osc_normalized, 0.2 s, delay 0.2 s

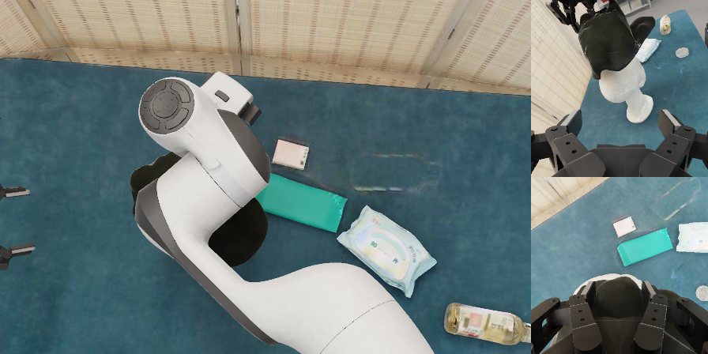R 469 108 385, 18 -12 -98, -52 -85 1, 52. L 317 417 365, 36 -79 -49, -90 -15 -42, 85. Camera 138 -1 1377, 28 3 -96, 12 -99 0

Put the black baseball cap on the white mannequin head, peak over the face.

[0.002, -0.002, 0.000, 0.000, 0.006, 0.003, 0.67, 0.000, 0.000, 0.000, 0.000, 0.000, 0.000, -1.00]
